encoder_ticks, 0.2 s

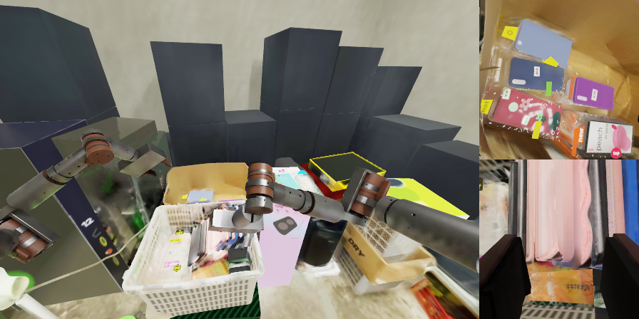R joints -18 93 27 -93 40 100 85, 523 40 937, 47 29 -83, 12 -96 -26, 31. L joints -138 -52 125 -108 -42 85 -79, 769 351 1022, 60 -27 -75, 25 -83 50, 72. Torso joints 426. Base. Camera 147 -1 1416, 87 0 -49, 0 -100 0
1843,3101,2359,990,2499,3185,3020,31,473,1453,3470,815,1572,3014,1144,72,426,0,0,2048

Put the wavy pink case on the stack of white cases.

1839,3102,2355,997,2494,3177,3017,30,473,1453,3470,815,1572,3014,1144,72,426,0,0,2048
